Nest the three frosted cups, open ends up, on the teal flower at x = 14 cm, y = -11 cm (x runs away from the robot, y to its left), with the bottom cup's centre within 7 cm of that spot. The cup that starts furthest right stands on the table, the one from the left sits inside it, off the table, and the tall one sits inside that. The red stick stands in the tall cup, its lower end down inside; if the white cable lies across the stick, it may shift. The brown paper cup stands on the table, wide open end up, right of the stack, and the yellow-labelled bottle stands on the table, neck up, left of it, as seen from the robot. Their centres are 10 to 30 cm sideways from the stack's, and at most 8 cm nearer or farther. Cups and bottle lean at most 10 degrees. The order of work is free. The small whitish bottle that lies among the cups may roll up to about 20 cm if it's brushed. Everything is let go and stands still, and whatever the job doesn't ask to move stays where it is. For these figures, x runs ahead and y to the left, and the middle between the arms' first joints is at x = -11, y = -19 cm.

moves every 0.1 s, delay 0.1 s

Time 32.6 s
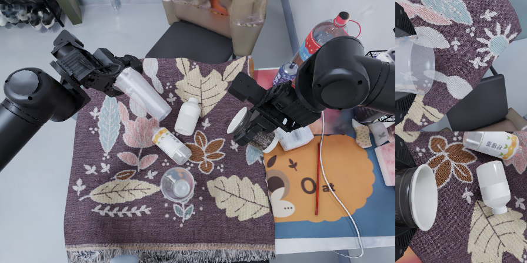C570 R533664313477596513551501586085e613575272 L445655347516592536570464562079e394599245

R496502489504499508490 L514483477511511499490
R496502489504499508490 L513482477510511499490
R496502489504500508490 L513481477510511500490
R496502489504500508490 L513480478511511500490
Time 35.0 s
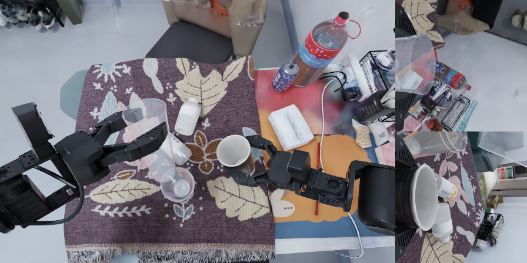C570 R521658291421547540546501589085e641587231 L478607296570534562571458443079e378573190

R500503489503500507490 L515497471510510499490
R499502489503500507490 L513498473510510499490
R499503488503500507490 L513499473509510499490
R498502488504499508490 L510499478509510499490
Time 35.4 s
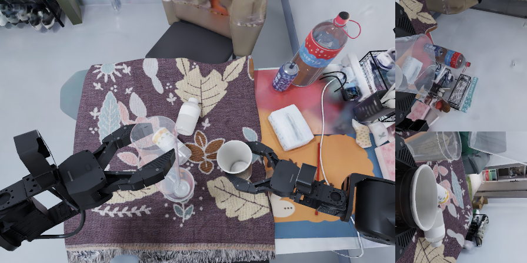C570 R521657287416535542545501589085e641590231 L484605285579524556561469427079e380570185

R499504487503499507490 L509500481509510499490
R499504488503500507490 L506501486510509499490
R498503488503500508490 L506501487510509499490
R498504488503499507490 L504502490509509499490
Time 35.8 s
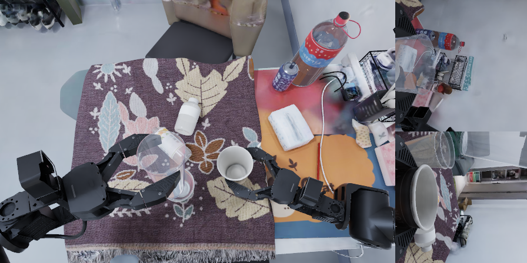C570 R520656283413522543545501589085e640594233 L488604277587516546549481415079e380572185

R499504489503499507490 L503502492509510499490
R499503490504499507490e493519503 L502502494510510500490
R499505490504499507490e492520502 L502502495510510500490
R500505492502500506490 L502502495508508499490
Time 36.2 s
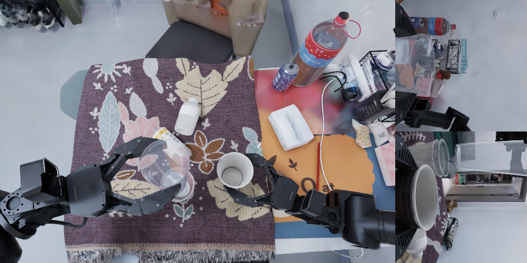C570 R519656279410509543543500590085e637600235 L490604273593509534535495406079e378576190

R499506492502500505490 L502502495507506499490
R499506494501500503490 L502504495503503500490
R499508495 L502505496
R500505497 L501504497
